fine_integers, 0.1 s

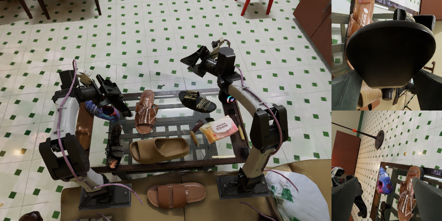R 505 -91 276, 74 65 -20, 20 -48 -85, 81. L 385 251 220, 53 -66 -53, 8 -59 80, 71. Camera -134 48 964, 50 -3 -87, -7 -100 -1
50474,-9086,27596,-18505,3105,-9716,8084,38534,25104,22011,21536,3976,5782,7132

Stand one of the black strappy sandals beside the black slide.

48957,-5041,26921,-17310,3253,-7734,7192,36410,19623,27152,18324,3116,3896,3128
